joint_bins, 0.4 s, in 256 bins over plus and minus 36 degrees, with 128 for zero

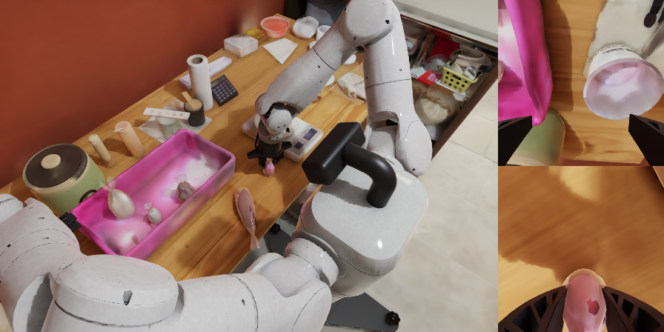R joints 48 -62 -72 -122 -159 4 -38, 311 -176 39, 0 0 -100, -50 -87 0, 23. L joints 108 54 -80 -94 35 -38 2, 480 427 206, 42 4 -91, -9 100 0, 89. Camera -28 321 868, 39 -45 -81, -76 -65 0

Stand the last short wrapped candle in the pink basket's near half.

138 129 129 126 133 133 122 35 128 128 128 128 128 128 128 254
